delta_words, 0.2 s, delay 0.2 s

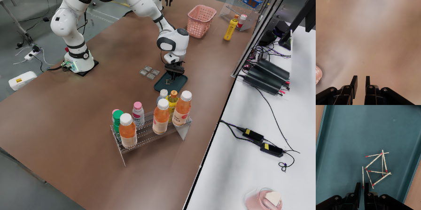R 167 868 883, 0 100 0, -97 0 24, 10. L 117 592 1380, 0 100 -8, -99 -1 -13, 18. Camera 884, 5 81 59, 100 -6 0

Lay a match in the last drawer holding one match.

R left 1 up 2 near 1 tipaway 0 close 9 L right 0 close 1
